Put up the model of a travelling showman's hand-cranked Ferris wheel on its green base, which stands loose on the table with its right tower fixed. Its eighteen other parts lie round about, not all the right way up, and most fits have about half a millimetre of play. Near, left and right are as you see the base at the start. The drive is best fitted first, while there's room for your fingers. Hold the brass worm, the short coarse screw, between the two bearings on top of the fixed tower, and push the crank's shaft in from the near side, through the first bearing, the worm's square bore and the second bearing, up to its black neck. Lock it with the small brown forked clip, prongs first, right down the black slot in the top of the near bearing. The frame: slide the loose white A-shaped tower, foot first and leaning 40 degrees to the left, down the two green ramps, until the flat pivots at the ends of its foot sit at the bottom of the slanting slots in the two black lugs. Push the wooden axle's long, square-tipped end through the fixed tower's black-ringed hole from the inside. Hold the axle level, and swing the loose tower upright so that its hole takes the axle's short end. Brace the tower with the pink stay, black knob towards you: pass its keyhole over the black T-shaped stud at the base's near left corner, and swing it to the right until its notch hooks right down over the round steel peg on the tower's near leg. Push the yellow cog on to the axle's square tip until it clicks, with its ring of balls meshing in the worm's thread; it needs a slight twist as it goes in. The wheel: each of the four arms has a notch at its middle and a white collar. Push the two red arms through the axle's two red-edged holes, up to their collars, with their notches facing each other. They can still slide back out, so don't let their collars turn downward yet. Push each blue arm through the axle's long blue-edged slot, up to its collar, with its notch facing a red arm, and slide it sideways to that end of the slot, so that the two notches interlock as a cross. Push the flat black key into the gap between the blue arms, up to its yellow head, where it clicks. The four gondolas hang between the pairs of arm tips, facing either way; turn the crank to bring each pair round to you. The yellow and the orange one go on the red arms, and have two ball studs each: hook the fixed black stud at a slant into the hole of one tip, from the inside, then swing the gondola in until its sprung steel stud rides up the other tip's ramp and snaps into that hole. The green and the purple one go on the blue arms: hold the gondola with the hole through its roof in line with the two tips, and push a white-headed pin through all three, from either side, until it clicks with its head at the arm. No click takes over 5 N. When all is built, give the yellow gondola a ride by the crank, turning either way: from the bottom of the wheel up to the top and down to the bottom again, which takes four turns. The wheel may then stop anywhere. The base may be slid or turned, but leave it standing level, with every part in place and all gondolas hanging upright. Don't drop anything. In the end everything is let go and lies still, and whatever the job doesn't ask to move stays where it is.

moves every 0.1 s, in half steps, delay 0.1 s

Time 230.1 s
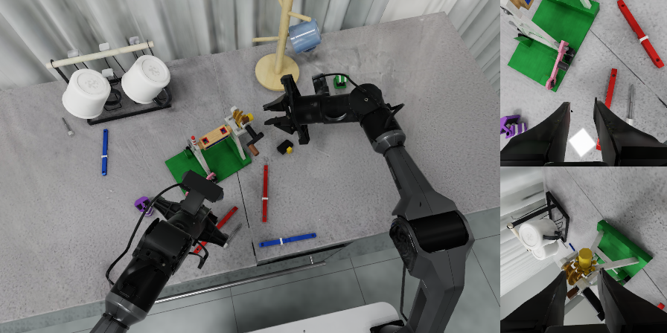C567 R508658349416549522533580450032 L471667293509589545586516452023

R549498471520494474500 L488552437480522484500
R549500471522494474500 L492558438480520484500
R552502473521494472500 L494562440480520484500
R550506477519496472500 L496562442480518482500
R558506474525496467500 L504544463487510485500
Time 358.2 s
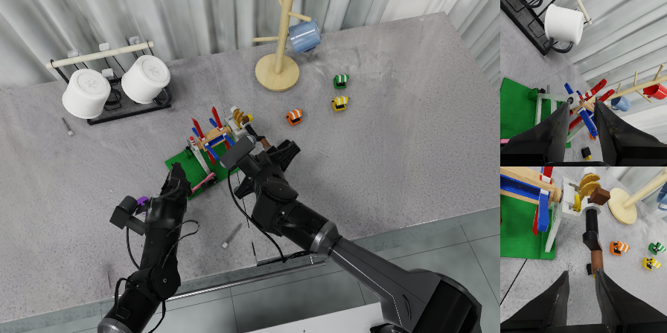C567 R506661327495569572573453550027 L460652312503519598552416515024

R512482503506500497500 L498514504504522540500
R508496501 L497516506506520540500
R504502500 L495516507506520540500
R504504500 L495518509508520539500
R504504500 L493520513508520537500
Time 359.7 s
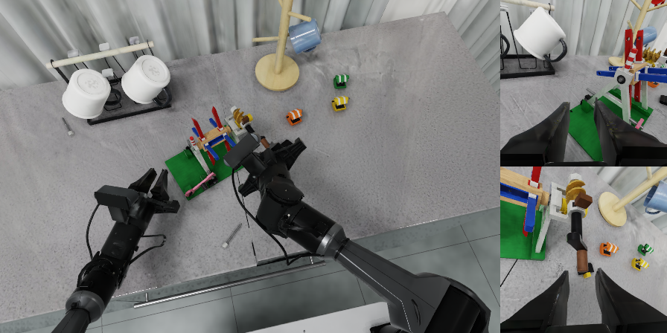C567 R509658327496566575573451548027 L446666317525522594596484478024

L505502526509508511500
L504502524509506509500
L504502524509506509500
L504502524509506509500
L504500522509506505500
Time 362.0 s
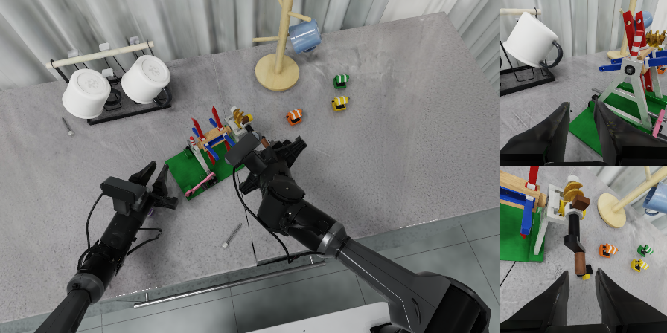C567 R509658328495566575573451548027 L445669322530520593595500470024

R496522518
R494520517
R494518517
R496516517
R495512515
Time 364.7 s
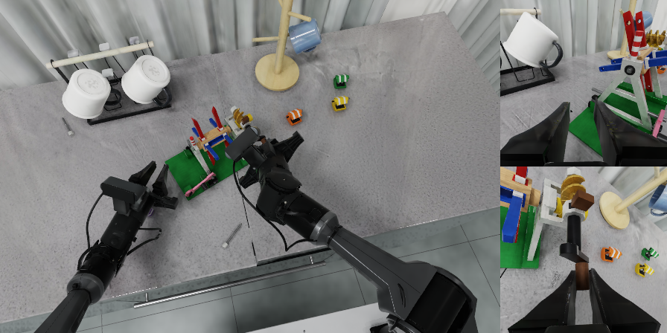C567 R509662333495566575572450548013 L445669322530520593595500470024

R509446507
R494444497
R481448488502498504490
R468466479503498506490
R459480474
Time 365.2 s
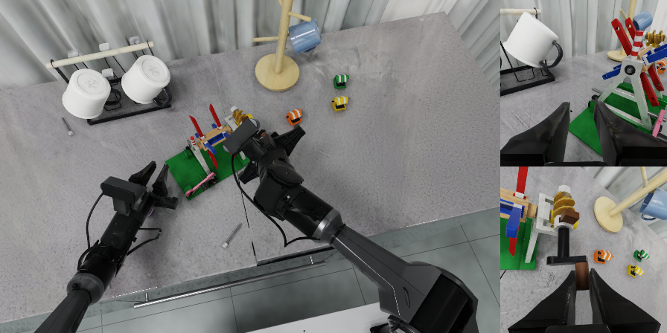C567 R508655333496567575572450549013 L445669322530520593595500470024

R470490481
R476502484500500502490
R481508488
R481510488
R487516491500500498490
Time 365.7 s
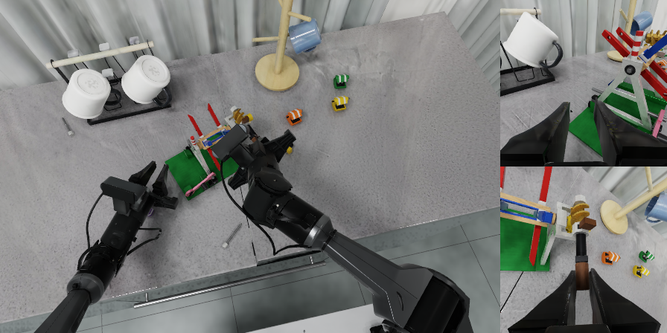C567 R503655329495567574573451548013 L445669322530520593595500470024

R489518493
R493520495
R493520495
R498522498
R500522502502500498490
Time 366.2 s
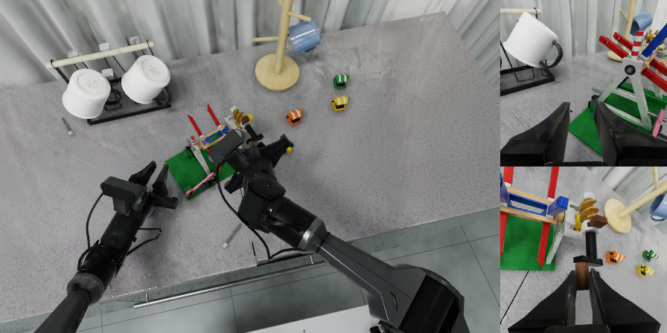C567 R501658328495567574573451548013 L445669322530520593595500470024

R502518502
R502512502
R502508502
R502504502
R502504502
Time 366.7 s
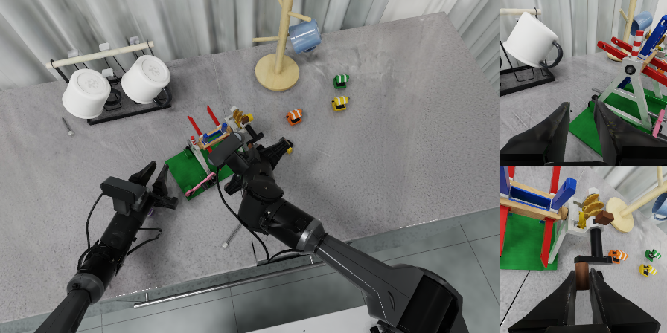C567 R501660328496567574573451548013 L445669322530520593595500470024

R502504502
R502504502
hold
hold
hold
hold
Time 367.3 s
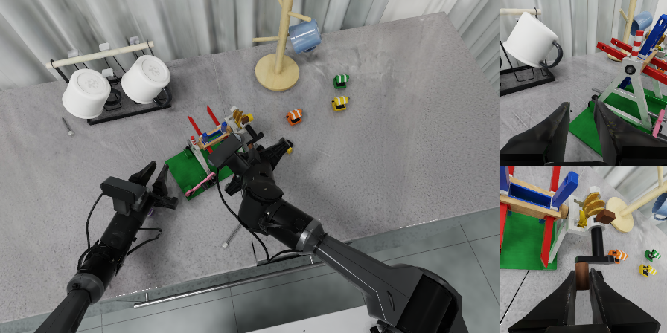C567 R501660328496566575572450548013 L445669322530520593595500470024

hold
R502500500500500500515 L482488480499488508500
R502500500500500500515 L464474459496476517500
R502500500500500500511 L466474457496476517500
R501488486 L459474450493474515500
R501478470 L454476444491472515500
R501472464 L456480444489474515500
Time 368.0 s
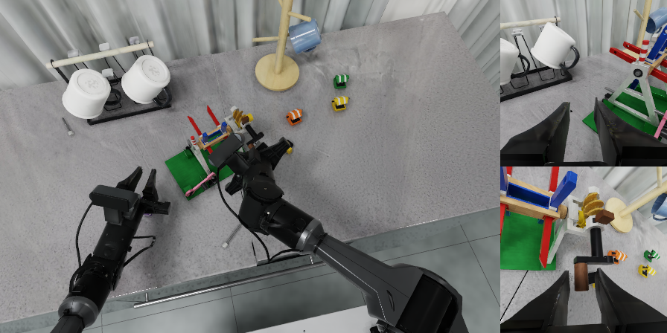C567 R502660328496566575572450548026 L439662315515523596598508483024

R508464457496500502500 L454480442487476513500
R513460452492500503500 L452482438485476510500
R517460448490500503500 L449482435483476508500
R514472460492500501500 L466496455484484506500
R521472466486498501500 L462500456482486502500
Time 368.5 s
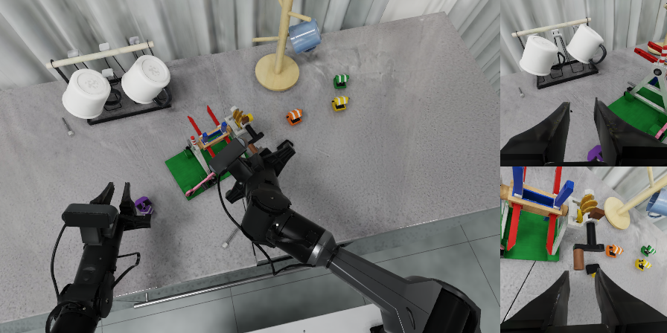C567 R503653321495567574573453549026 L430654303496530595599514500024

R531468469480496504500 L453498450482486498500
R541462468475494508500 L444488441480484496500
R532468477481496508500 L460492460486490497500
R532482495479496508500 L458496460483488496500
R533496513477494508500 L449498455479484492500
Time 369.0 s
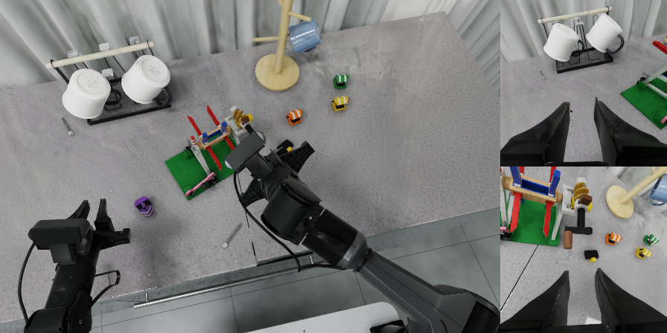C567 R510647317492575565574461554026 L422650292488539591599512508024

R538502522473492511500 L439496448475482490500
R531516533473490513500 L436500446474484484500
R524532542473490513500 L436506446474488480500
R515544547473490513500 L441510447476490478500
R505558548475490514500 L465514469483496486500
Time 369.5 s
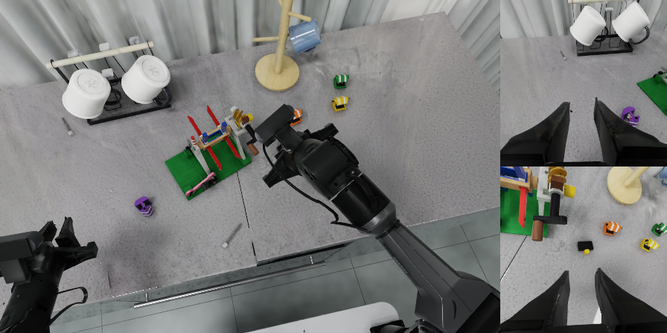C567 R520650325487585552576475560026 L409645281481551584598503520024

R498564546477490514500 L487518487489500491500
R492562543479490516500 L498520500491502495500
R484562544484490518500 L500520502493502495500
R478560542486492517500 L500520504493502495500
R476554539488494519500 L500522504493502495500
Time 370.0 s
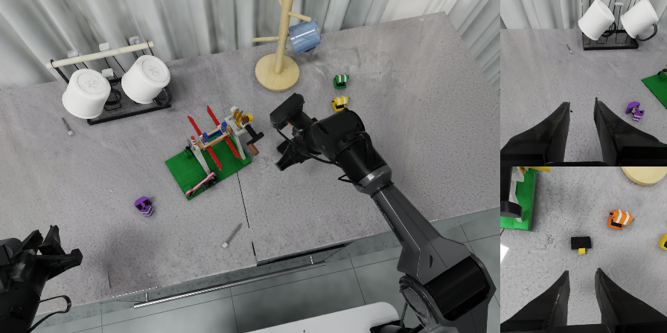C567 R526665335484591537575486565026 L406645277481554582598500522024

R472534525492494517500 L500520504494502497500
R472526519496494517500 L500518504494502497500
R469520515496496517500 L500514502496502496500
R469518513496496518500 L500508502
R471514511496496517500
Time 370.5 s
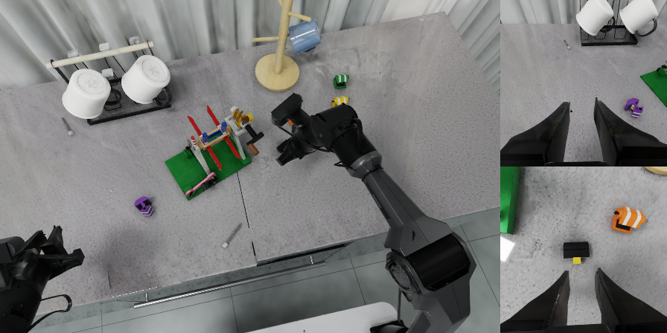C567 R526675340482593532574492567026 L406647278483556581598499521024

R471508509498496516500
R471504507498498516500
R470502505498498516500
R470500505498498516500
R470500505500498516500
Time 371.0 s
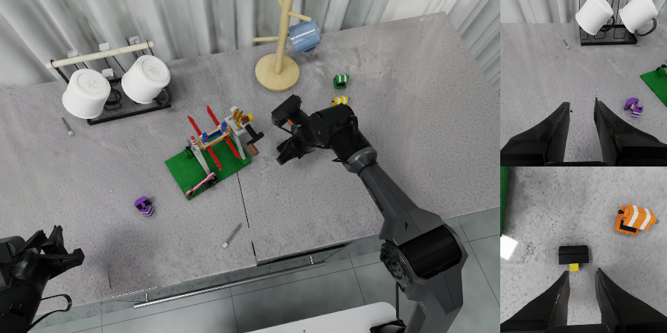C567 R526680342481594529574494567026 L406647278484556581598499521024

R470496505500498516500
R470492503500498516500
R472488499500498516500
R472484497500498516500
R472484497500498516500
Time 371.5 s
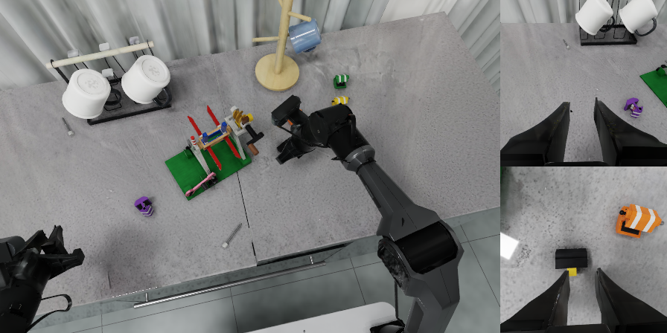C567 R526683344481594528574495567026 L406647278484556581598499521024

R472484497500498516500
R476484498501498514500
R482486498501500510500
R490490499
R496492498
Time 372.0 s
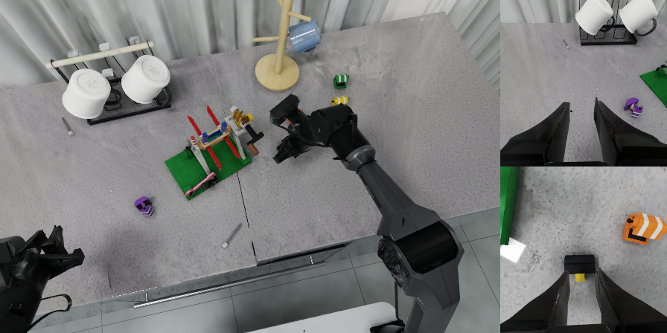C567 R523682343475593528573499568026 L406647278484556581598499521024

R496494498
R498494498
R500496500
hold
hold
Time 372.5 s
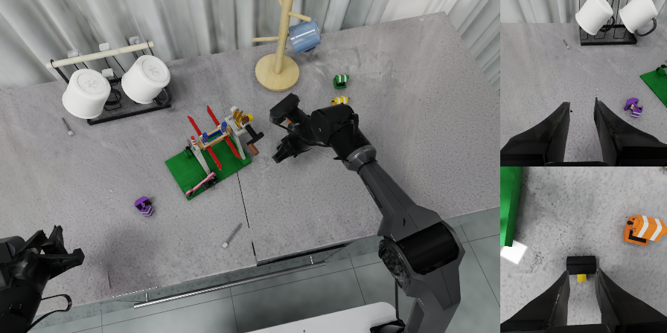C567 R523681343474592528573500568026 L406647278484556581598499521024

hold
R498512502500500500528
R494524505500500500528
R496522502500500498515
R496532500
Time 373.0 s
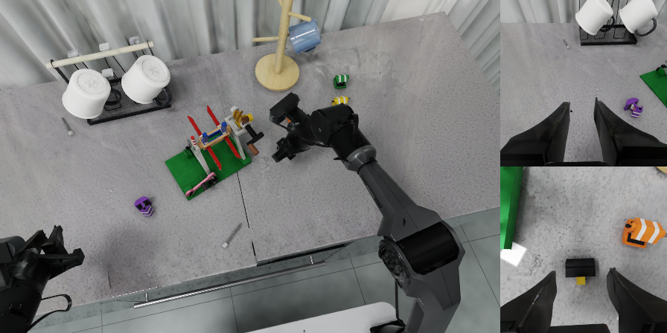C567 R522681344474592530574499568053 L406647278484556581598499521024

R496540500
R496542500
R496538498
R496534498
R496534498
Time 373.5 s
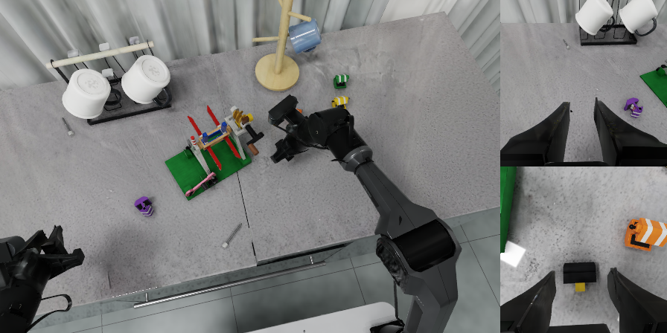C567 R522684345474592530574499567054 L406647278484556581598499521024

R496536498
R496538498
R496532498
R498526496
R497520494
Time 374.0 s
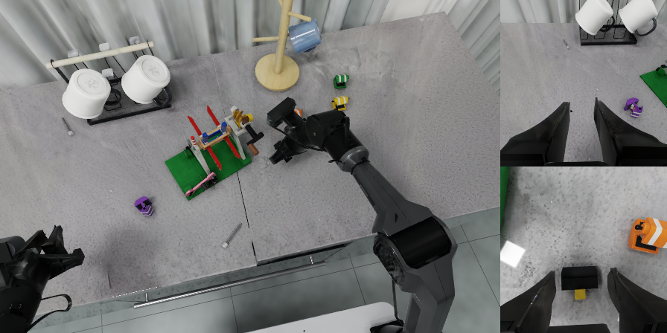C567 R521687346474592530574499567054 L406647278484556581598499521024

R497518494
R497518494
R499518494
R500516496
R500512498
R500506500
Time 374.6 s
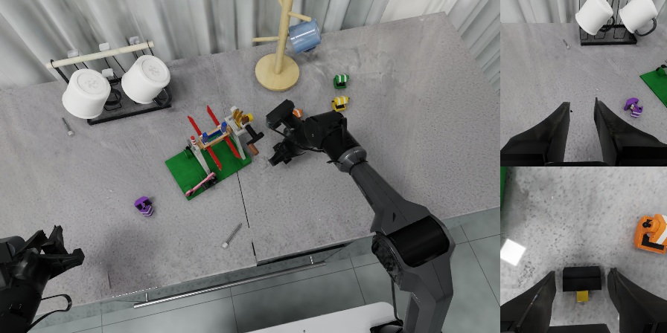C567 R521689345474592529574500568054 L406647278484556581598499521024

hold
hold
hold
R502500500500500500460
R502500500500500500460
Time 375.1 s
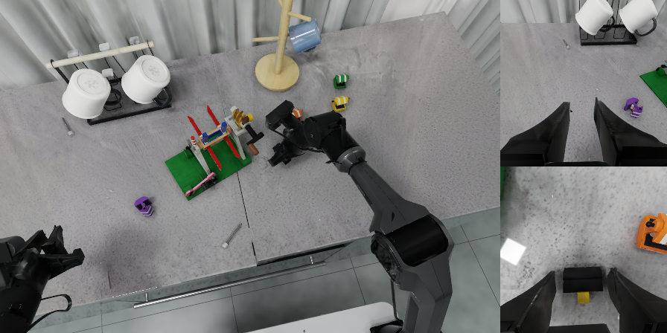C567 R521690345474592528574500568047 L406647278484556581598499521024

R502500500500500500461
R502498500500500500462
R502498500500500500462
R502500500500500500462
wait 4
R502474498
R502450496
R506424481500496500490
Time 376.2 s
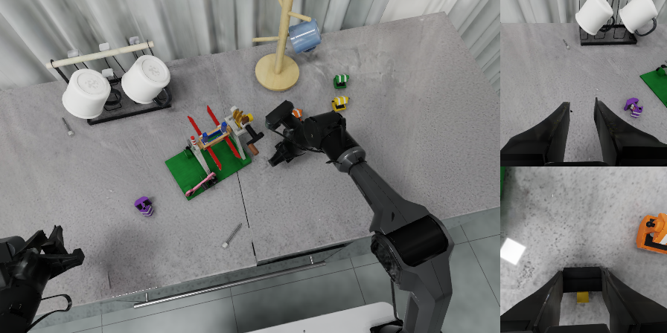C567 R521689345475593528573500568039 L406647278484556581598499521024

R511402471502492500490
R519392448502484500490
R523392429502478500490
R522420415500472500490
R519454408498470500490
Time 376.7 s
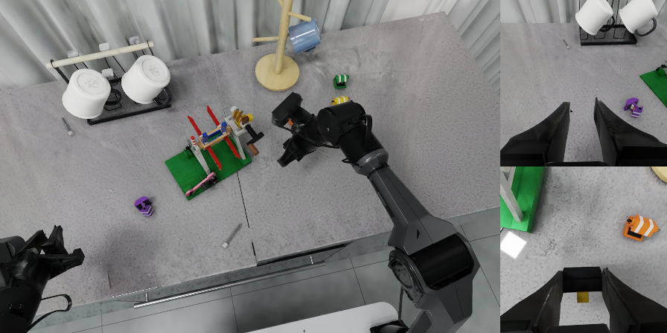C567 R524671337473592527566498575039 L406647278484556581598499521024

R516482418496472500490
R511514425494472501490
R507534427494472501490
R504546433496472500490
R498554440498474502490
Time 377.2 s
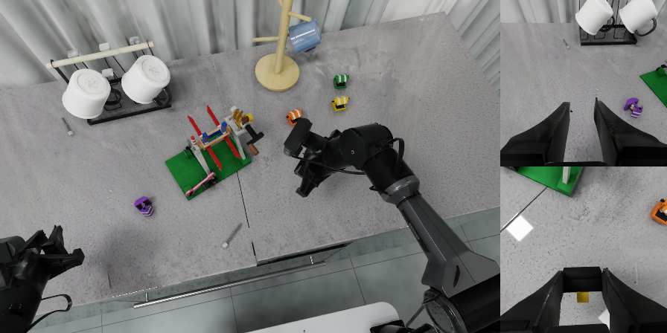C567 R528669320469593520550498587039 L406647278484556581598499521024

R495556444498474502490
R493554448496478502490
R490542461496482502490
R487538469496486502490
R486536475496490502490
